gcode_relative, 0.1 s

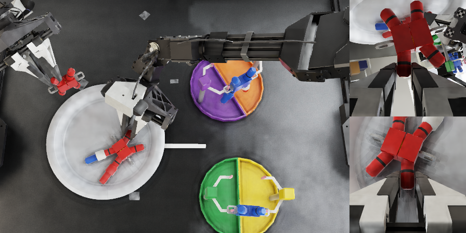R 30 100 22, -60 35 -72, 51 86 -1, 13. L 116 240 128, -58 -52 -62, 49 -84 25, 13. Camera -160 2 802, 28 0 -96, 0 -100 0

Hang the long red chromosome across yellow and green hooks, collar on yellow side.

T1 G91 G1 X-0.2 Y-1.8 Z10.7 A-2.7 B1.4 C-2.7 S0.0
T2 G91 G1 X3.0 Y2.1 Z3.1 A0.0 B0.0 C0.0 S0.0
